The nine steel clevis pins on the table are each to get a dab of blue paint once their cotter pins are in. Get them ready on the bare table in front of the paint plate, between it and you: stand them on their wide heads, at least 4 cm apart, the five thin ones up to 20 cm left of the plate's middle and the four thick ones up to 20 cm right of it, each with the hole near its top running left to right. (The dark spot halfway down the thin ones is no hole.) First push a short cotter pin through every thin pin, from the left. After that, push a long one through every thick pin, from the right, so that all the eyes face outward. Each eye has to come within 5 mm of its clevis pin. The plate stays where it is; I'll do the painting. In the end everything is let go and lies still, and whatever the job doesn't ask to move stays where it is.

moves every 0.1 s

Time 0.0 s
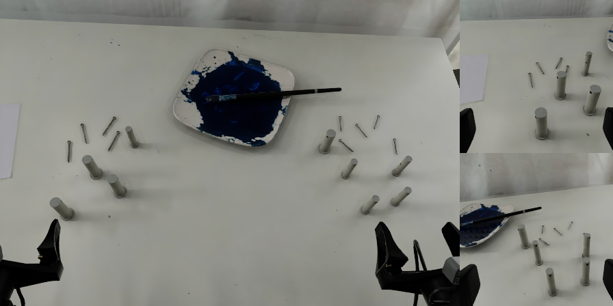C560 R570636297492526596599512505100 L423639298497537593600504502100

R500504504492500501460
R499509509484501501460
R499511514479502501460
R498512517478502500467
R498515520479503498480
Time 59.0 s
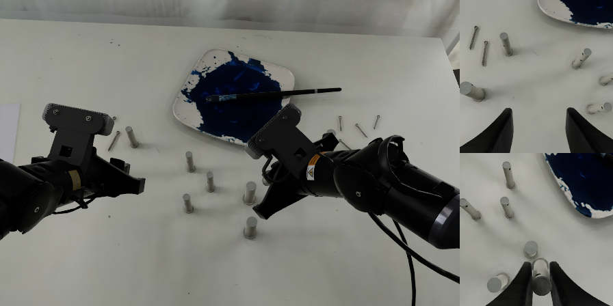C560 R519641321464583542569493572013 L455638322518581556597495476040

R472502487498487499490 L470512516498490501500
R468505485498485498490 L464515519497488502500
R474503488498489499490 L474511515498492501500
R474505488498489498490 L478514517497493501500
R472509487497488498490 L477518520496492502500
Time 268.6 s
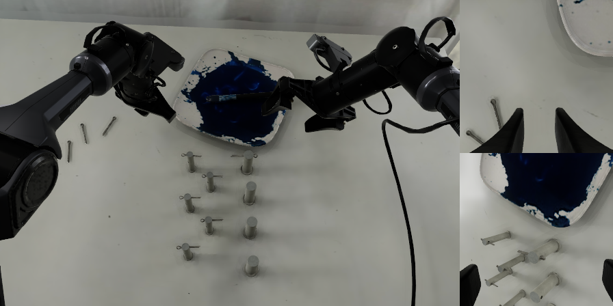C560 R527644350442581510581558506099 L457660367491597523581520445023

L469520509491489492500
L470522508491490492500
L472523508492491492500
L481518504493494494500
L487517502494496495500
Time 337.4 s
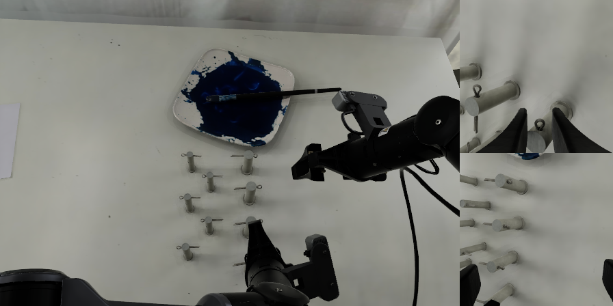C560 R541644322456588519589540520099 L517665291504587548523546415018

R539508508511509489500
R535508507509507490500
R537509507509508490500 L503492503502500500500
R541510508509509489500 L506484505503501500500
R539510507508508490500 L508481506503501500500
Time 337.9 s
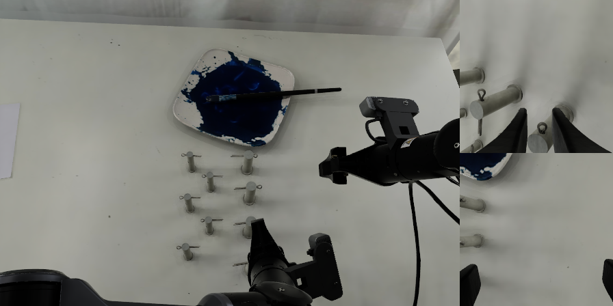C560 R554646325471589535596526514099 L519662291506587549524547415018

R541512508508508489500 L507486519506501501500
R543514508507508488500 L506492532508501502500
R545514508507508487500 L506497539509500502500
R543514507506507488500 L502504536507500503495
R538513506505506490500 L501507527505500503495
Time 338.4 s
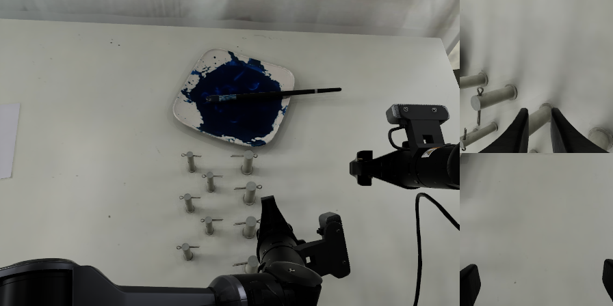C560 R570651329488588546599510506099 L522660302505582557521555419015

R532512504503505491500 L501508519503500502495
R526512503502503493500 L502507515502500501495
R522511501501503494500 L502506512502500500495
R519511501501502495500 L501506511501500500495
R514509500500502496500 L501505509501500500495
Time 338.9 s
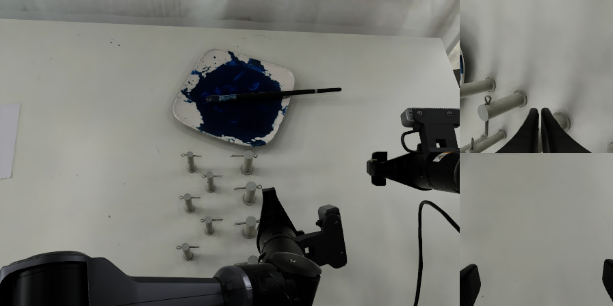C560 R578653330497587550600503502099 L522662306505580560519558421001

R510508499499501497500 L500506509
R507506498 L499508508
R505506498 L498509509
R505506498 L497510509500499501507
R504505498 L496510508
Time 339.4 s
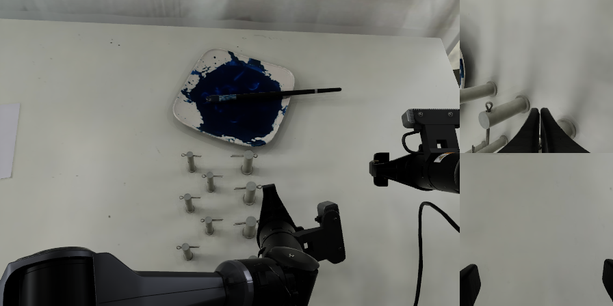C560 R579654331498587550600501502099 L522663308506580560519558421000

R503504498 L496509506
R502503498 L497507504
R501502499 L497505503
L497505503
L497505503
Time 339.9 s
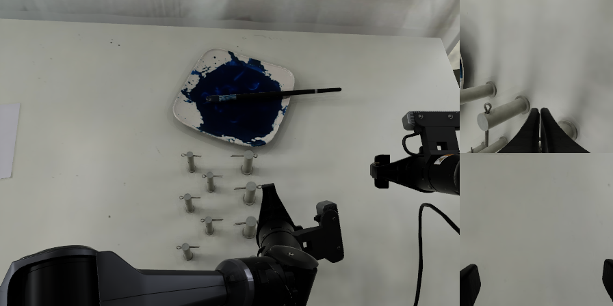C560 R580655330499587549600500501099 L522664309505580560519558421000

L497505503
L497504503
L498503502
hold
hold
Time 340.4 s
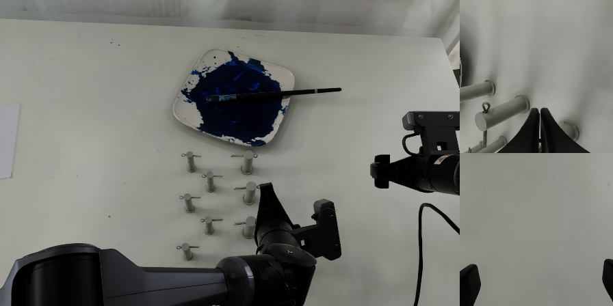C560 R580655330499587549600501501099 L521665309504580560519558421000

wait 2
L497500499
L494500499
L495499499
L495496499
L495494499
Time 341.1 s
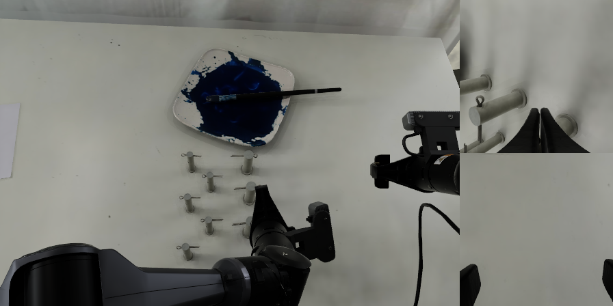C560 R580655330499587549600501501099 L519667309503580560518558421000

L496494500
L499495500
L500495501
L500495500
L500495500
